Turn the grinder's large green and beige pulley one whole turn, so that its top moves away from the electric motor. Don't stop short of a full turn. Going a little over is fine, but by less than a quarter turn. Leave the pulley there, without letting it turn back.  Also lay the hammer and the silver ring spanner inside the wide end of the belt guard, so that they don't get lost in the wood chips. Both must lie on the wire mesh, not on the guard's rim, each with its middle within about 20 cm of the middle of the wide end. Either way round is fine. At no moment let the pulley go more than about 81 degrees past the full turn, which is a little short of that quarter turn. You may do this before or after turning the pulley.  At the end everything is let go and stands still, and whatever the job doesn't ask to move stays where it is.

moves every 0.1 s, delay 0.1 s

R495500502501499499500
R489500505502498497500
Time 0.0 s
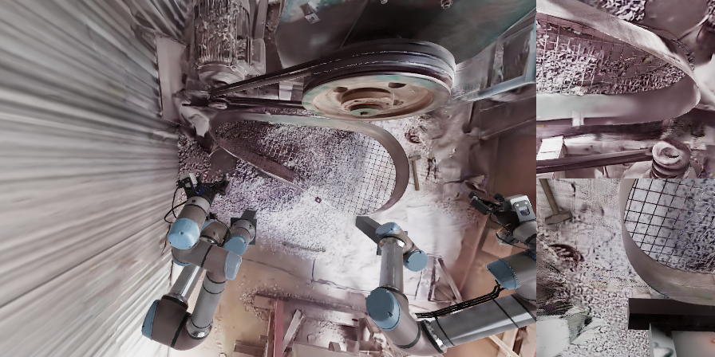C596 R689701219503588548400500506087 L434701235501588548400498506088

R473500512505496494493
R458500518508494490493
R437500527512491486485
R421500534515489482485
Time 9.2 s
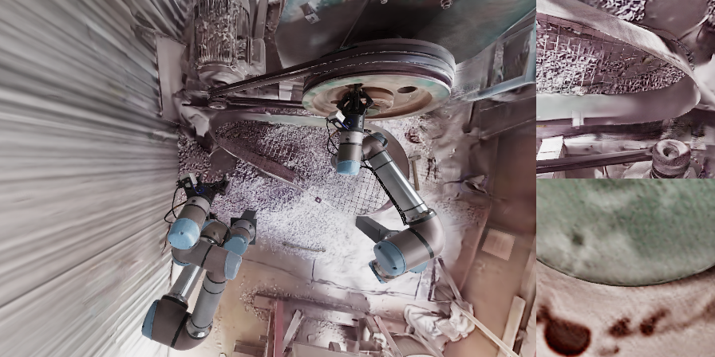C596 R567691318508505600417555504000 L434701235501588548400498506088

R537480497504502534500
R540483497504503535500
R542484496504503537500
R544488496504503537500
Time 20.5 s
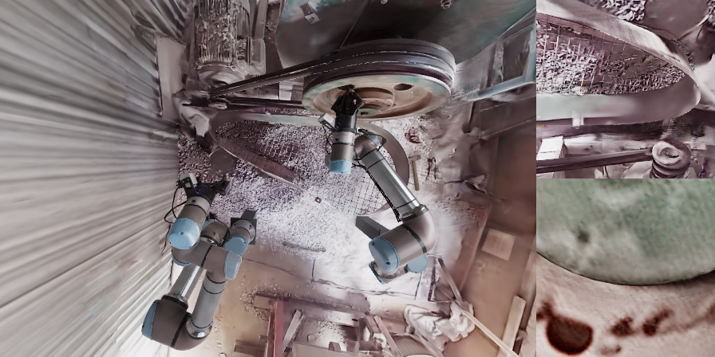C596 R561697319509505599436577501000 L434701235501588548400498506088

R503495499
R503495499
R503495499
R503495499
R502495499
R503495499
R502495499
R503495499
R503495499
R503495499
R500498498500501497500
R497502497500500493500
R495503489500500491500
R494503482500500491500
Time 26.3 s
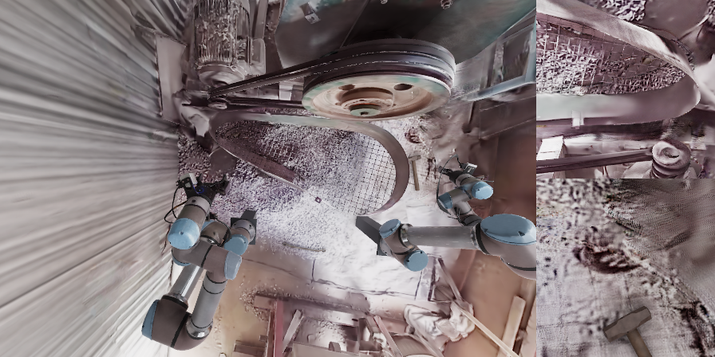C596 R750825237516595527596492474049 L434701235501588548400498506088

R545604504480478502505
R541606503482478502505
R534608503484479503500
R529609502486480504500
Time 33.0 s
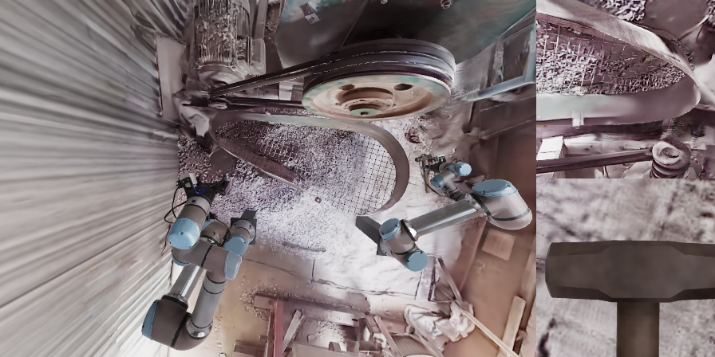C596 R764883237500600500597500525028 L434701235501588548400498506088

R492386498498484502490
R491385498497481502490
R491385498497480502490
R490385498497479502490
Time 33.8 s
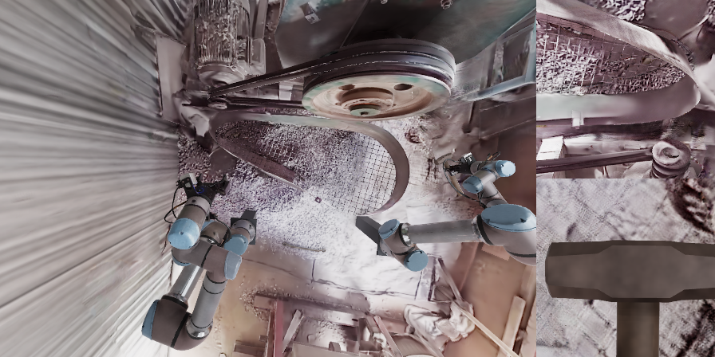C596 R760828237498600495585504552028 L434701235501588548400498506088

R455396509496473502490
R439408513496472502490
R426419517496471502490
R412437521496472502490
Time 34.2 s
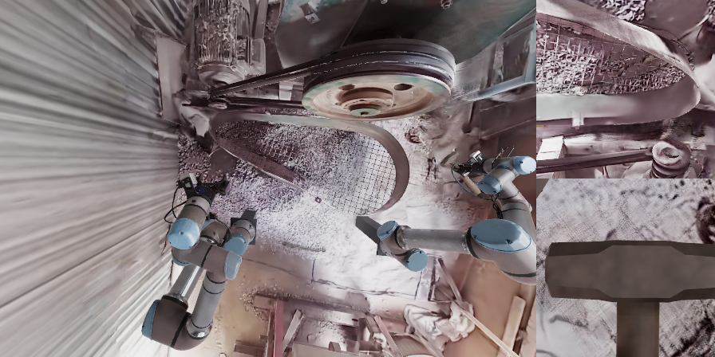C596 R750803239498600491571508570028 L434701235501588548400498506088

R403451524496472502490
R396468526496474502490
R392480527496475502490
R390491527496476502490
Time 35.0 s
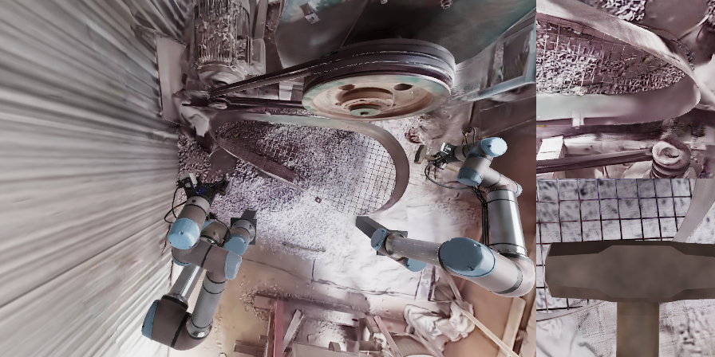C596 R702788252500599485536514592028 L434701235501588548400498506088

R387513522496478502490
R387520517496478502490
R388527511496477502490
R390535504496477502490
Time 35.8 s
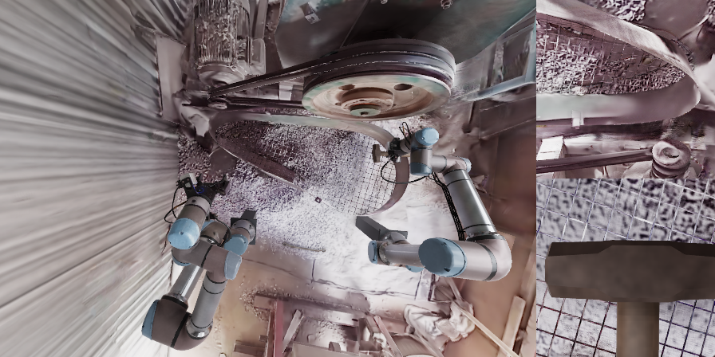C596 R649799258503598480499520598028 L434701235501588548400498506088

R407565474496478501490
R417561474497480501490
R425556476497482501490
R442544480498486501490
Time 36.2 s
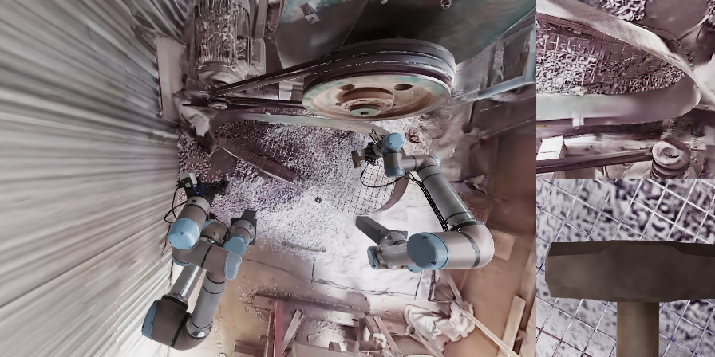C596 R627814253506597478481522596028 L434701235501588548400498506088

R456534484498489501490
R472523489498493501490
R483514493499496500490
R491508496
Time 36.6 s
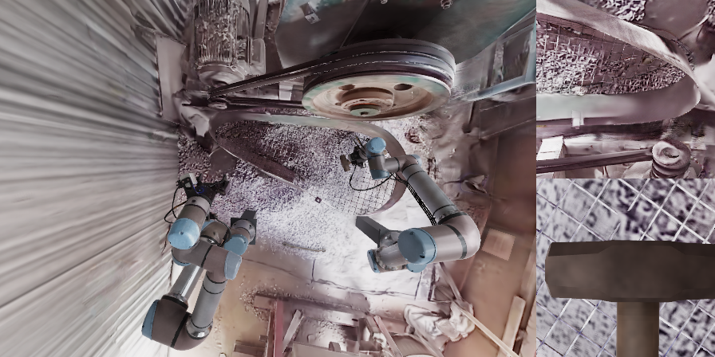C596 R615823248507597478472524593028 L434701235501588548400498506088

R495505498
R497503499
R499502499
R499502499
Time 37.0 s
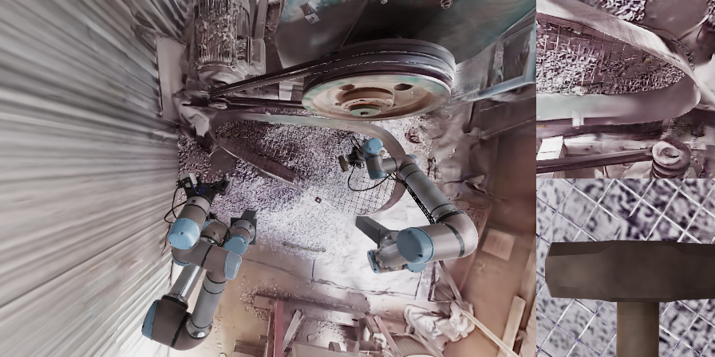C596 R614824248507597477470524593028 L434701235501588548400498506088

hold
hold
hold
hold
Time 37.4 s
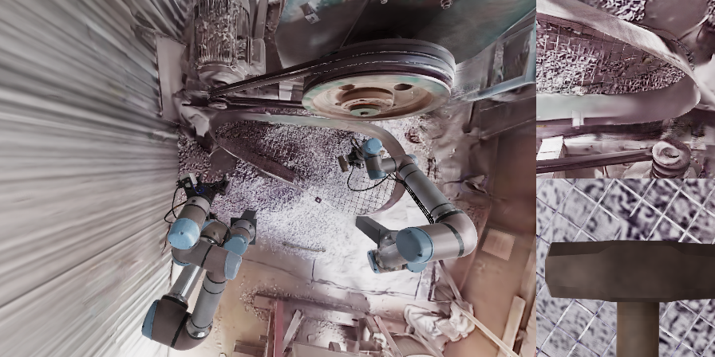C596 R613824248508597477470524592028 L434701235501588548400498506088

hold
R501504499
R501509498
R503524494
R504538490
R505553486
R506565484
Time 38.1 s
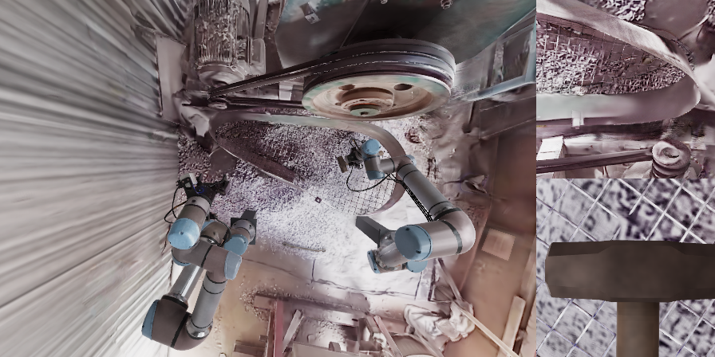C596 R614829247508597477470524592028 L434701235501588548400498506088

R507567483
R507567483
R506555486
R505543489
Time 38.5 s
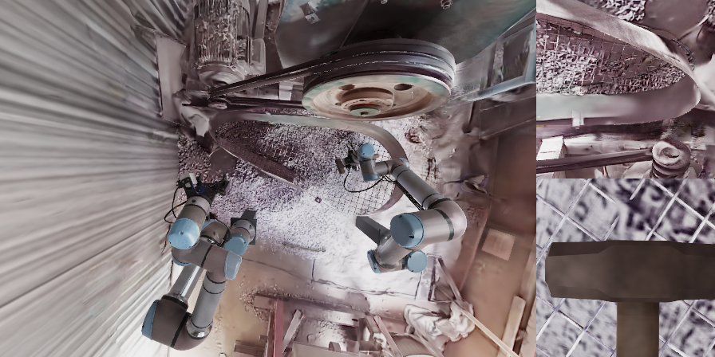C596 R615845243508597477470524592028 L434701235501588548400498506088

R504531492
R503523494
R502518495
R502514496
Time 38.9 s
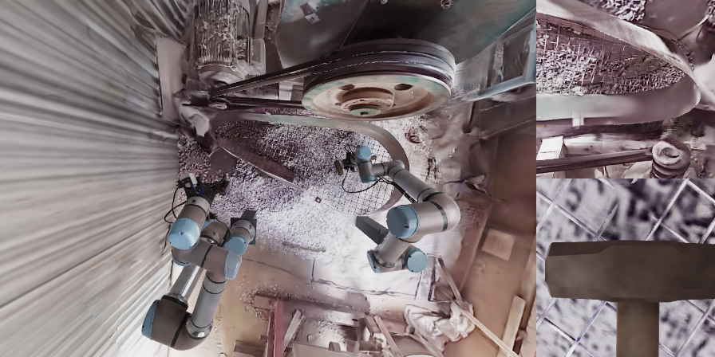C596 R616853241508597477470524592028 L434701235501588548400498506088

R501510497
R501506498
R501503499499500500527
R501502499499500500527
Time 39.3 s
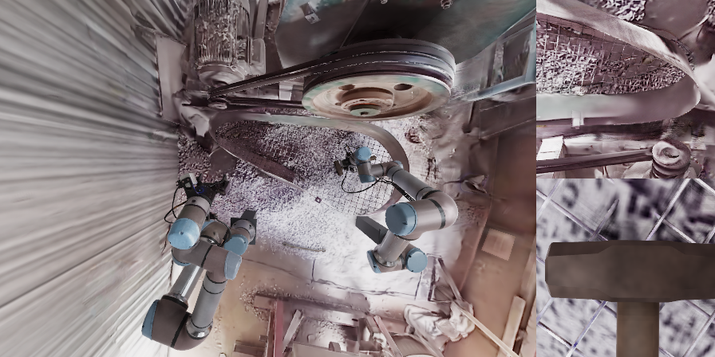C596 R616856240508597477470524592028 L434701235501588548400498506088

R501500499500500500527
R501500500500500500527
R501499500500500500520
R501499500500500500506
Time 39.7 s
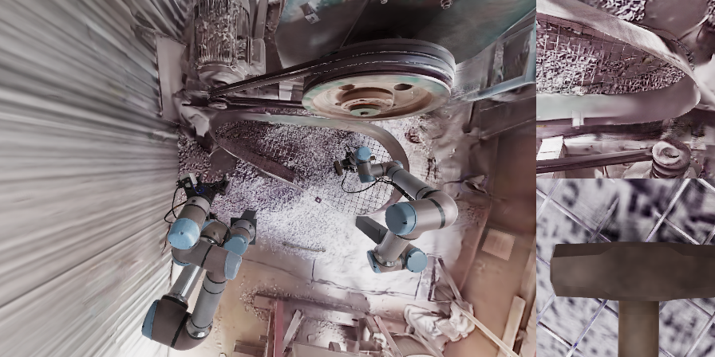C596 R616856240508597477470524592051 L434701235501588548400498506088

R500499500
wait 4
R499494501 L505502497500501500500
R499488503 L510503494499502501500
R498472507 L525508485499506502500
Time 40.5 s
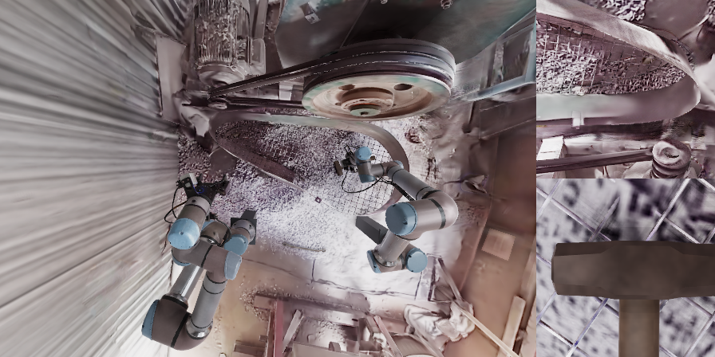C596 R616856240508597477470524592054 L434701234501588548400498506088

R497456510 L538513478498509503500
R500435517501502500500 L557519467497514504500
R503418522502504500500 L572524459496517504500
R510406528503507500500 L583527452495520505500
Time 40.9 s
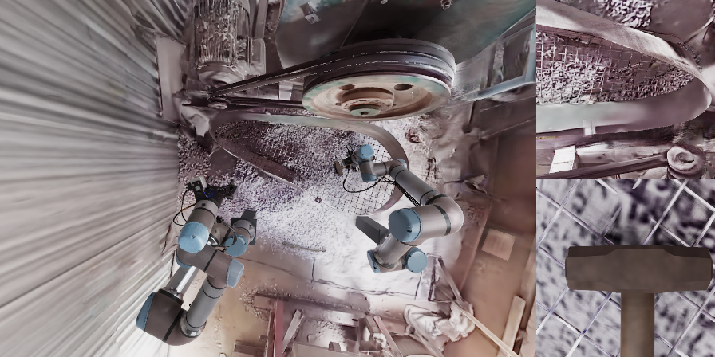C596 R616846242508597477471524593054 L443704230503588547401496513088

R516399532504510500500 L589529447495522506500
R522396533504512500500 L592531444495523506500
R527395533505513500500 L593531442495523506500
R537397528505514500500 L592532439495523506500
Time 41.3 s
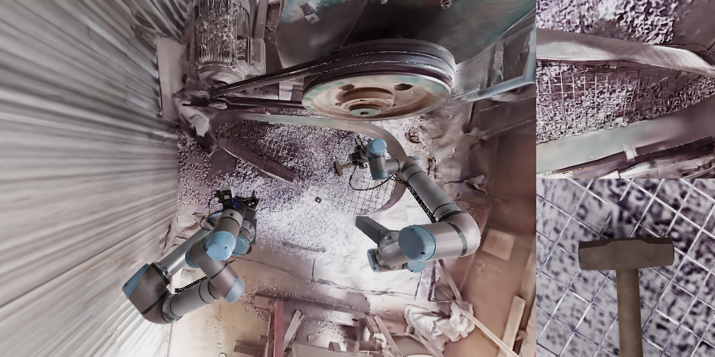C596 R619823250506598479477522595054 L464711218507591542405493530088

R546399524506515500500 L591533437495523507500
R561408514506516500500 L588534434495524507500
R573417506507516500500 L587534431495524507500
R586432494507516500500 L584535428495524507495
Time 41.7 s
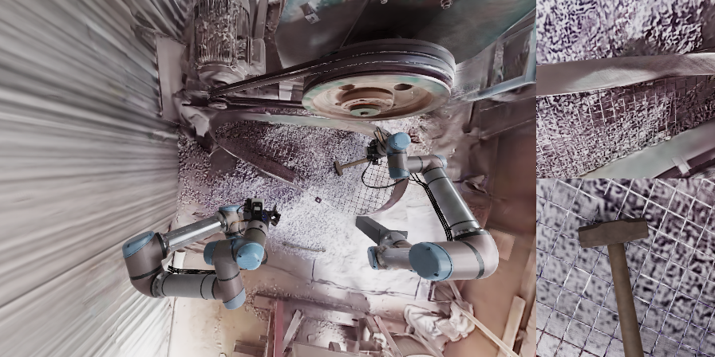C596 R630798256504599483489517598054 L487718203510593536413490549088

R595446485506516500500 L582536425495524507495
R601461475506515500500 L579537422495524507493
R605472469506514500500 L577538420495524507490
R607479465505514500500 L574538417494525507492
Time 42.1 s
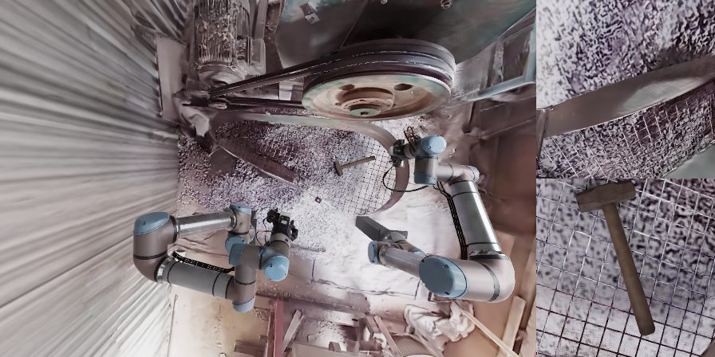C596 R652784254502599488502512599054 L507727186511595530425488566084

R607483464505514500500 L571539415494525506495
R608485462505514500500 L567539412494525506492
R608486462505514500500 L564540410494525506494
R607487462506513500500 L561540407495524507492
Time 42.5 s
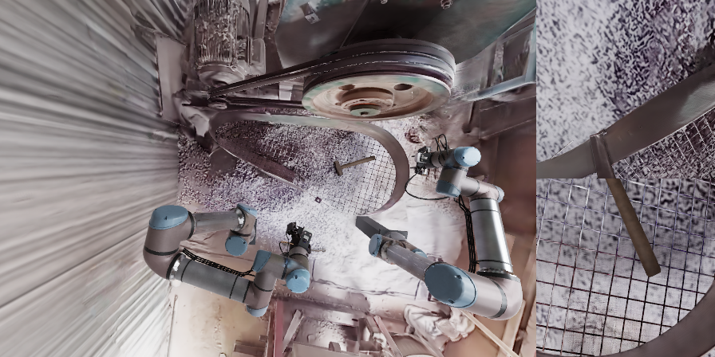C596 R678779246501600493514507599054 L525736166512597523441488580078

R606487462506513500500 L558541406495524507492
R597488465505512500500 L554541404495524507489
R588489468504511500500 L552540402494524506491
R569492475503509500500 L548541400494524506488
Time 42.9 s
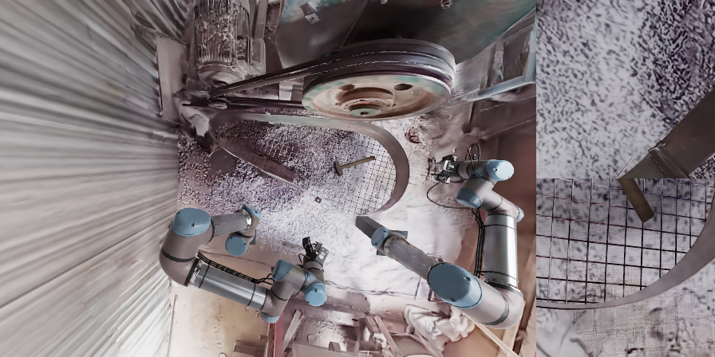C596 R703776237500600497525503597054 L540746144510598516459489591071

R552494481503506500500 L545541399494524506490
R534497487502504500500 L541542398494524506486
R520498493 L539542397494524506490
R511500496 L537545398495523506487
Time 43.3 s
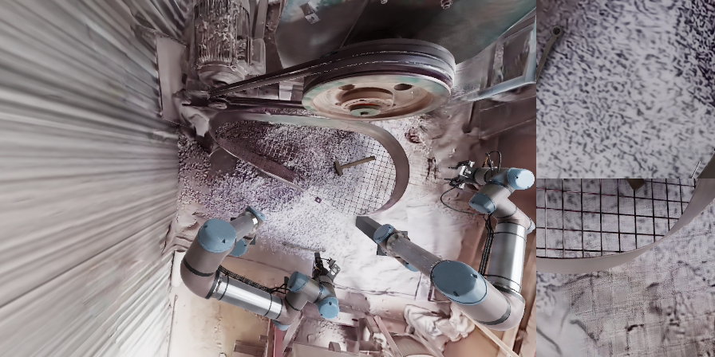C596 R717774232500600499531500595054 L551755120507599510479492597061

R505500498 L536549399495522506490
R502500499 L534556403496520505489
L533562407496518505492
L530571413496516504491
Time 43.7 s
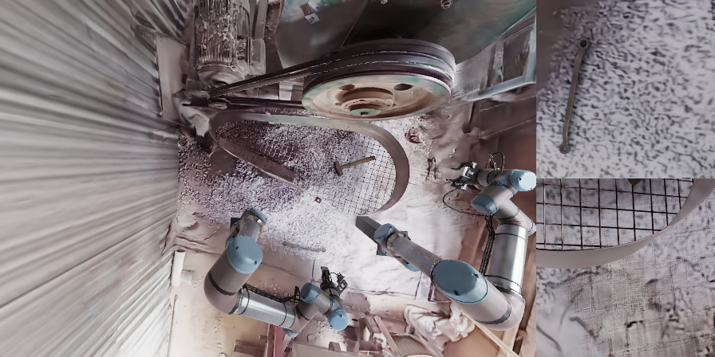C596 R719774231500600500531500595054 L560767097504600504497496600051

L529577418497514504494
L526584426497511503494
L524589432498509502500
L520586444498506501500
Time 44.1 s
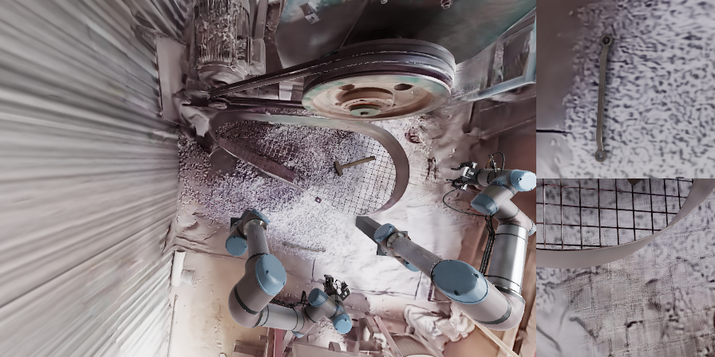C596 R719774231500600500531500595054 L568785077501600501509499600045

L517581453499504501500
L512565466
L508550476
L505532485
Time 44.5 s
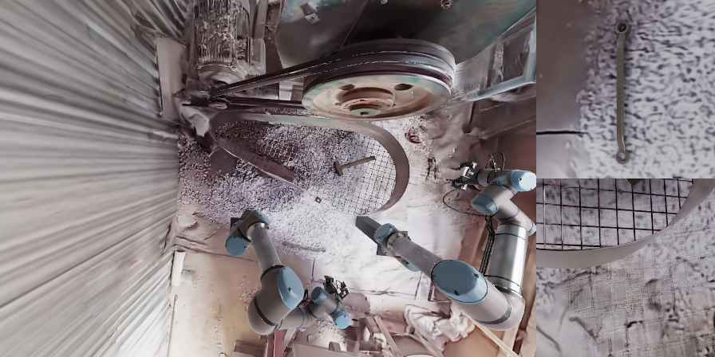C596 R719774231500600500531500595054 L572804065500600500513500599042

L503519491
L502510495
L501505497
L500503498
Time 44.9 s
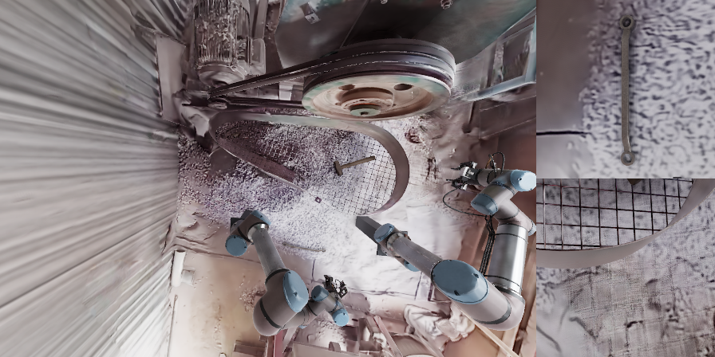C596 R719774231500600500531500595054 L573810062500600500514500599042

hold
hold
hold
hold
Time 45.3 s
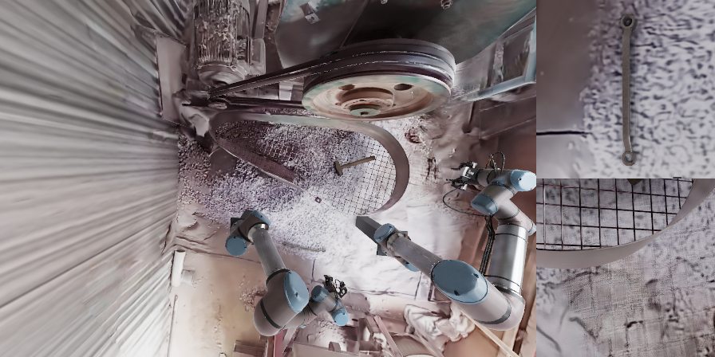C596 R719774231500600500531500595054 L573811062500600500514500599042

hold
L499504500
L497509500
L493523500502500500500
L489537500503500500500
L483557500505500499500
L478572500506499499500
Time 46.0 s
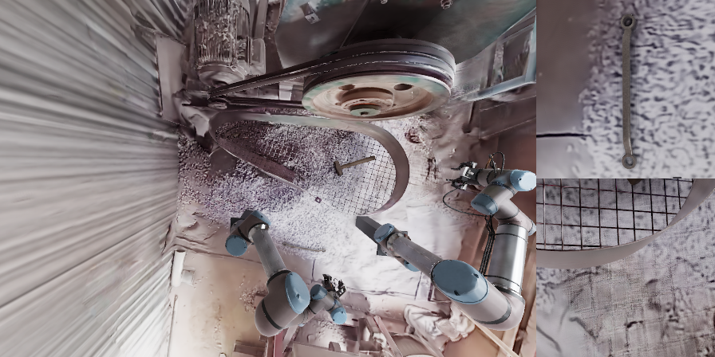C596 R719774231500600500531500595054 L572815061500600501514499599042

L474585500507499499500
L472594500508499499500
L470598500508499499500
L469601500509500499500
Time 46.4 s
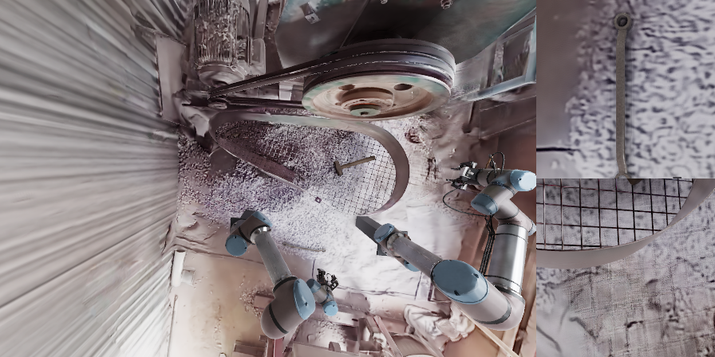C596 R719774231500600500531500595054 L566834061501600507513493599042

L469602500509500499500
L469602500509500499500
L469603500509500499500
L470602500508500498500
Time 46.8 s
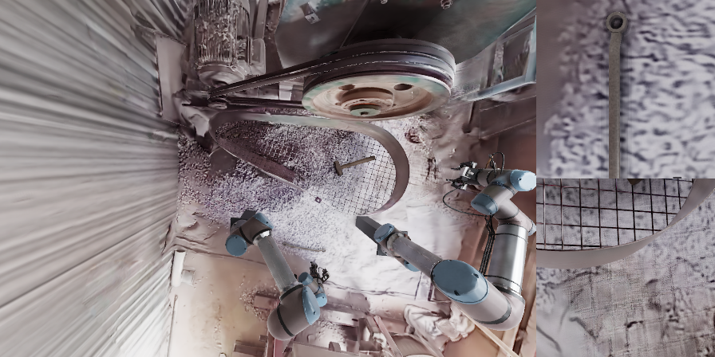C596 R719774231500600500531500595054 L559859061501599514513486598042

L470601500508499498500
L470600500508499498500
L473590500507499499500
L476580500507500499500
